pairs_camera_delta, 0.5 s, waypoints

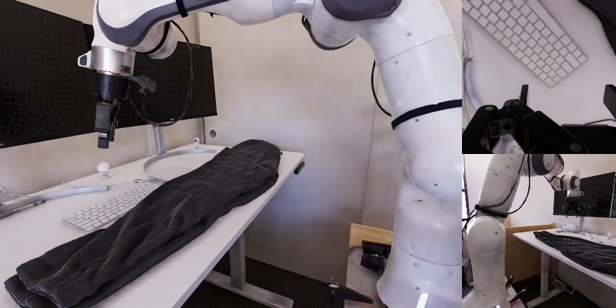R -309 -26 561, -18 96 20, 31 24 -92, 80. Camera 297, -4 -97 -25

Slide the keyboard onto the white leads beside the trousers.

position x=+67 y=-58 z=+38 rotation rx=+0.7 ry=+25.9 rz=+7.1 grip=+1
